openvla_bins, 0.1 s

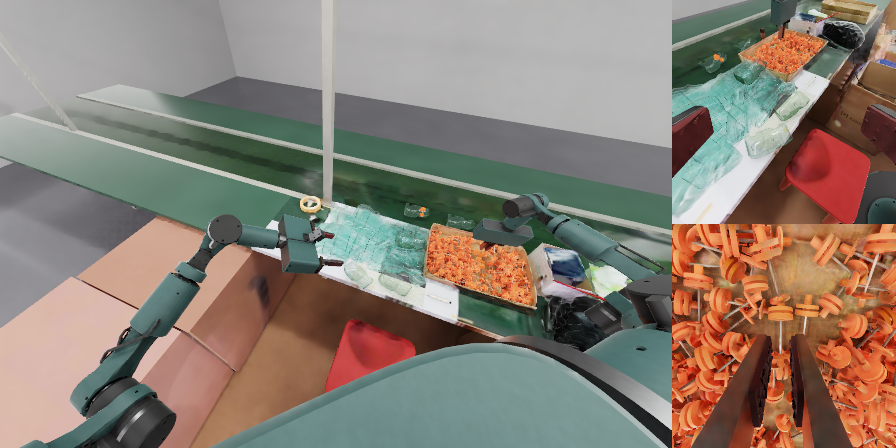R 575 90 883, 1 55 84, 97 19 -14, 10. L -7 67 619, 84 19 51, 25 71 -66, 86. Base. Head -21 47. Camera 769, 3 -69 -73

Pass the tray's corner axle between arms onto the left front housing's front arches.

121 125 133 130 126 124 29 128 128 128 128 128 128 255 128 128 128 128 128
